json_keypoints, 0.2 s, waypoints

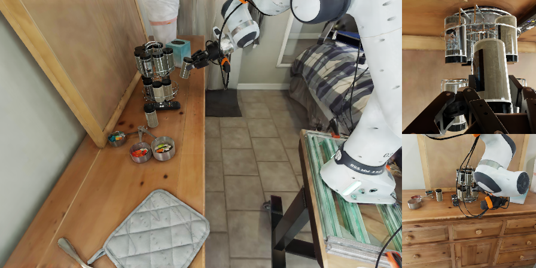R 666 -336 145, 82 42 -39, -45 89 2, 43. Camera 392 511 545, 18 -70 -69, -97 -24 -1
{"arm": {"points": [567.7, -386.6, 190.9, 680.5, -364.5, 144.1, 652.5, -308.3, 145.2]}}

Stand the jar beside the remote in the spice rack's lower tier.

{"arm": {"points": [569.4, -386.6, 167.1, 677.0, -345.5, 131.6, 666.7, -324.9, 131.8]}}
